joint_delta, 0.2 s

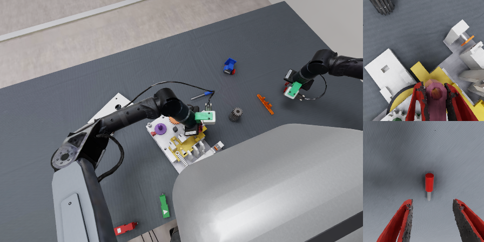R joints 21 103 -79 -25 -69 -91, 387 -586 64, 15 -22 -96, 83 56 0, 37. L joints -28 171 -83 -1 63 32, 358 -88 119, -23 -46 -86, -89 45 0, 18. Camera 169 76 773, 34 -15 -93, -40 -91 0

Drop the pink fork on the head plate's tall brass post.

R500500500500500500501 L504499500506498499482
